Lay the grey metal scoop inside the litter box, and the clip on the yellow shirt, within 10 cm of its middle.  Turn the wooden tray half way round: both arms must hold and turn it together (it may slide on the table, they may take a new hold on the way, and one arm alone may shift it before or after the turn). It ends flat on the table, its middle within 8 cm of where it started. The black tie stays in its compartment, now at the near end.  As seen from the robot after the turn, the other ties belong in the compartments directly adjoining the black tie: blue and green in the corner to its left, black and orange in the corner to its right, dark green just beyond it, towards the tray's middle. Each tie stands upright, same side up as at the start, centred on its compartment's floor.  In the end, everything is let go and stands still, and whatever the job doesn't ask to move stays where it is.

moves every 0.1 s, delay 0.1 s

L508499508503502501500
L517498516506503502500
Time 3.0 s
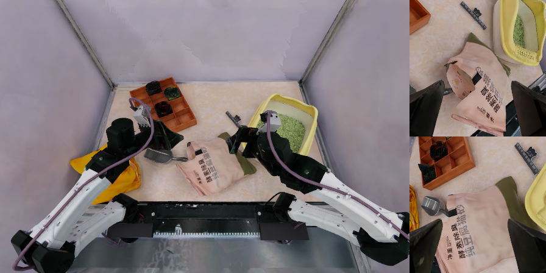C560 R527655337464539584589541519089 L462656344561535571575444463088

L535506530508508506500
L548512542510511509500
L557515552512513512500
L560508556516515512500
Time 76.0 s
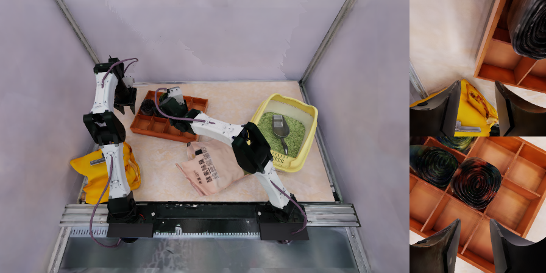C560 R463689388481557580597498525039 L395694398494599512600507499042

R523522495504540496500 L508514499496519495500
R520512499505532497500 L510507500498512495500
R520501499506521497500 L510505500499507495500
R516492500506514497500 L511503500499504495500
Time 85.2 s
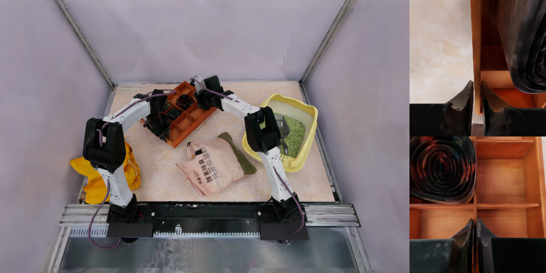C560 R484704420438561549562500578003 L442704364493600503564502577007

R484487514505480507498 L517498495500480501494
R484488513506484508498 L511502498500485501494
R485489513508487509498 L507506501501488501494
R487495512508491509498 L503512503501492501494
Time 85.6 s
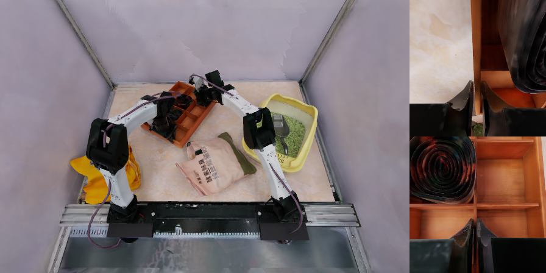C560 R481705424431561539549500587003 L448705363492600502552502586007

R488500511508493508498 L500518503501494501494
R489504509507494508498 L498521501500495501494
R489509507505495508498 L496522500498496501494
R490510505503496508498 L495519498497497502494
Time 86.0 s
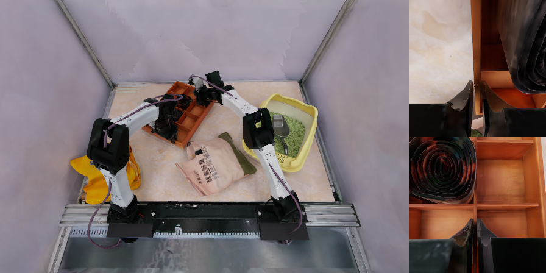C560 R480706426429559539546497589003 L450708363493600505549500587007

R492511503502496507498 L495518496496497502494
R493510502501496506537 L495516495495497502533
R493509502501496506537 L495515495495498502533
R494509502500497506530 L496513495495498502529
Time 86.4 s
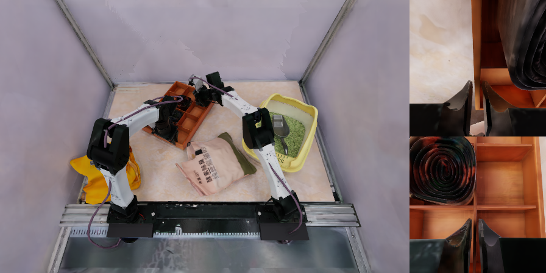C560 R480706426427557539545496589023 L449709363492600506548499588024

R494512500500497504500 L496513495495498502500
R493513498499497504500 L495513495495498502500
R493514497499497503500 L495513495495499502500
R494515497498498502500 L496513495495499502500
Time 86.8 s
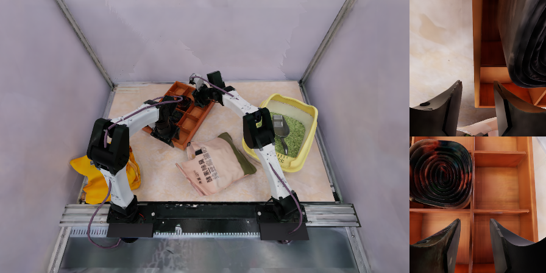C560 R479705428425554539544496590039 L449709363492600506547499588039

R496514496497499501500 L496512495495499502500
R498509497 L496510496496499501500
R499502498 L497504497
R499496500 L498500499
